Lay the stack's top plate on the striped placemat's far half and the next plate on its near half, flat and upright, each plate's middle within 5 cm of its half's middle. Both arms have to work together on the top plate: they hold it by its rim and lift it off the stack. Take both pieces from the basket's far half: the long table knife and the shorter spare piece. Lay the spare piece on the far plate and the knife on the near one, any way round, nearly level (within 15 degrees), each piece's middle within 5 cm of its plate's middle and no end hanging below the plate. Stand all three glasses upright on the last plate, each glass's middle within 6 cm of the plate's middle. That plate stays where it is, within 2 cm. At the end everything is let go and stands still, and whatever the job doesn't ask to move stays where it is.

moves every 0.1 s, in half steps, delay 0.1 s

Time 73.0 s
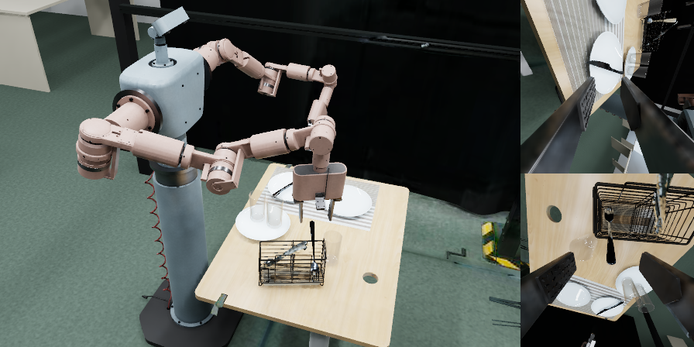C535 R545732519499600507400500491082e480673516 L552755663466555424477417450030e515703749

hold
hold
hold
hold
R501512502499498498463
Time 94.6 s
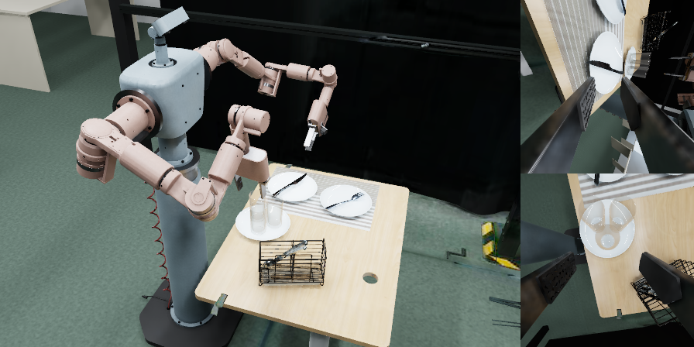C535 R496731553512597522587500451082e468688479 L552755663466555424477417450030e515703749

hold
hold
hold
hold
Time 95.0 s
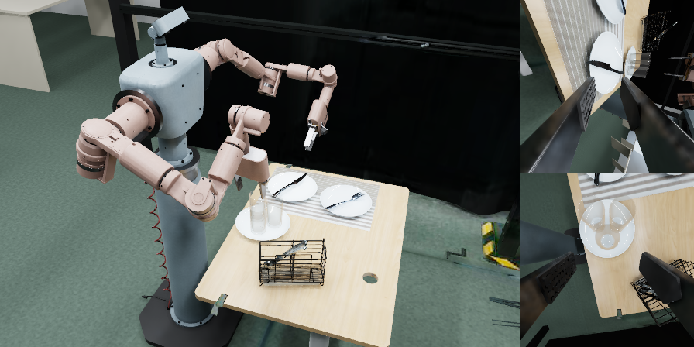C535 R496731553512597522587500451082e468688479 L552755663466555424477417450030e515703749

hold
hold
hold
hold
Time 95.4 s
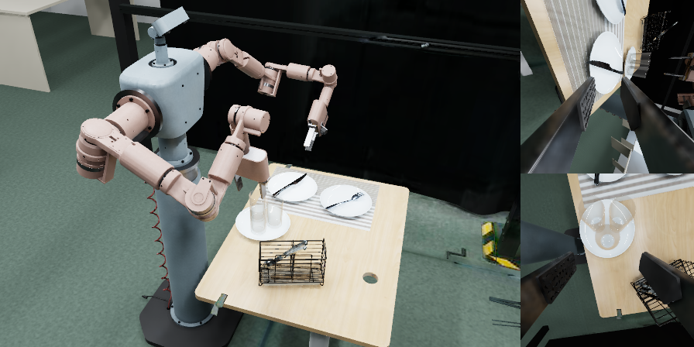C535 R496731553512597522587500451082e468688479 L552755663466555424477417450030e515703749

done
